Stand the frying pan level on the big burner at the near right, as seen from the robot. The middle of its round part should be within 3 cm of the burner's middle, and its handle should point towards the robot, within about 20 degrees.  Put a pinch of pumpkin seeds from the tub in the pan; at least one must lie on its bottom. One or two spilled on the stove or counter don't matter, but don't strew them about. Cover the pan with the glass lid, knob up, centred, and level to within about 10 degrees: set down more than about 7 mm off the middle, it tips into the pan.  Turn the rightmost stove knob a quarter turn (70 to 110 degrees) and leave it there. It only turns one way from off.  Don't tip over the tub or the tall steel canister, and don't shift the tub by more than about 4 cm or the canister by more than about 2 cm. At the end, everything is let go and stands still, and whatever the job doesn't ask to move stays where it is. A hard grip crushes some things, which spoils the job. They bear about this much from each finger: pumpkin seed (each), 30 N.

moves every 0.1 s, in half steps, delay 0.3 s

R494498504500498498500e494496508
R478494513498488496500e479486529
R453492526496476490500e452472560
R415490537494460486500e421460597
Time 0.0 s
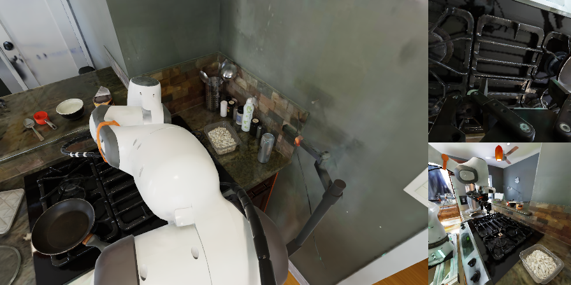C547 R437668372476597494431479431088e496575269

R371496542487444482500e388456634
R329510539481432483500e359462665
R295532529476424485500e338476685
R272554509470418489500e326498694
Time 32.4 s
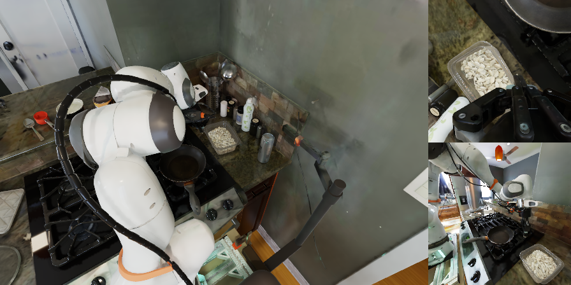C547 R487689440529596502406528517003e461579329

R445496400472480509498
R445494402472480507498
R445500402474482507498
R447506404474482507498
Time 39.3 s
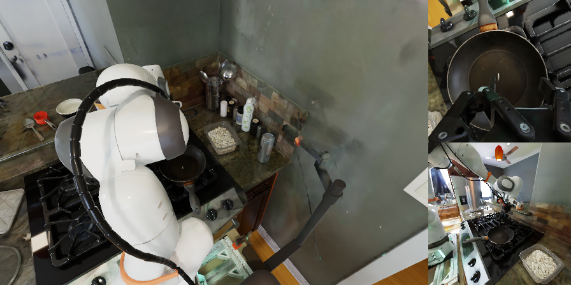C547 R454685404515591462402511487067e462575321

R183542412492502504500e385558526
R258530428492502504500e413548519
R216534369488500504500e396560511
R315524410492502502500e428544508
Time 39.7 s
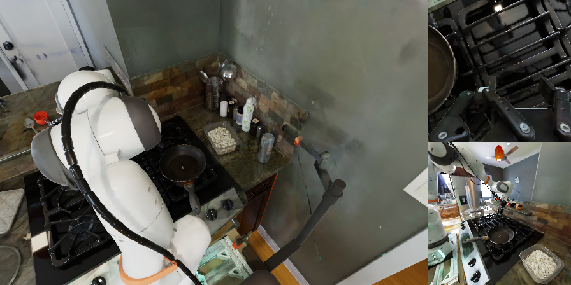C547 R403689396513592462401508486067e447581324

R267524345484502505500e414556501
R237520278474502505500e402568489
R294514320478502503500e420558493
R295514278476500499500e411566483
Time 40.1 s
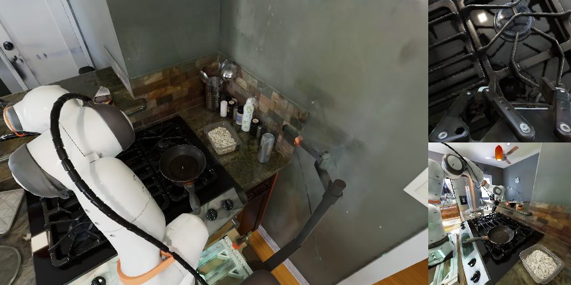C547 R367693378511590458401505485067e434587324

R312506258470502497500e415570479
R368502326476504499500e440554486
R384496326476502497500e441554482
R409492347478502495500e451548484
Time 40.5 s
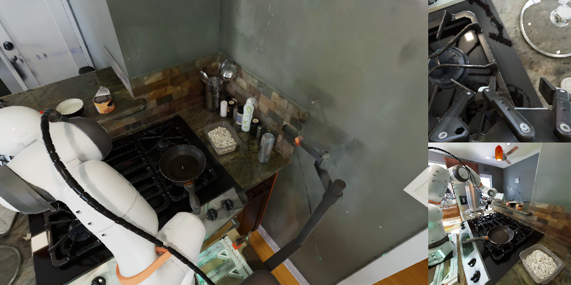C547 R329695337509582444401500485067e421596320

R430488380480504495500e464540489
R458494431488504496500e476528495
R479500479
R494500506
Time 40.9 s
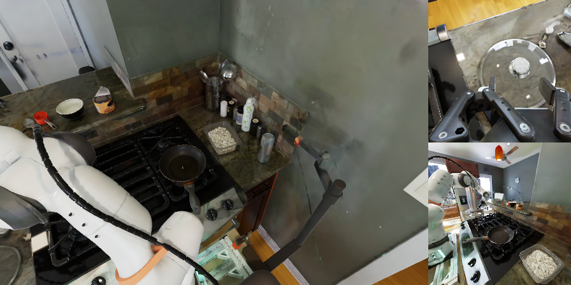C547 R313693309510574434401500484067e414602317

R498500514
R500500512
R500500510
R500502508
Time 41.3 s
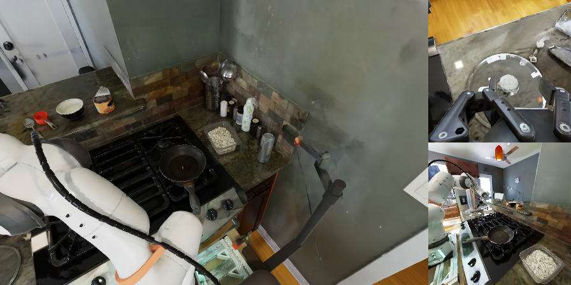C547 R310693305510573432401500485067e412604316

R500502506
hold
hold
hold
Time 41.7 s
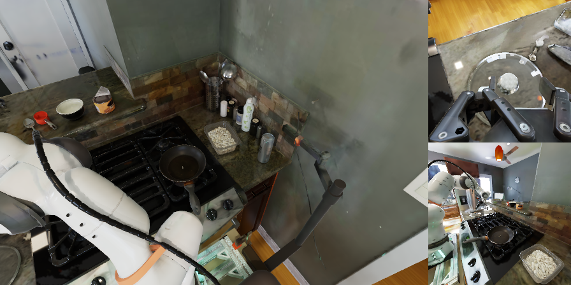C547 R310693306510573432401500486067e412605317

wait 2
R504528488
R507554474
R509564470
R509580462
R509588460
R507572466504498506500
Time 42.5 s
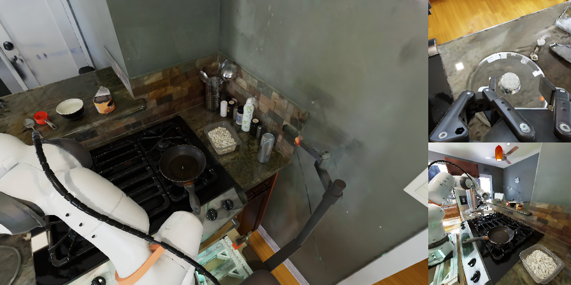C547 R311696305510572431401501486067e411606317

R507562470504498506500
R505552476504498508500
R503536484502498508500
R504522490502498508500
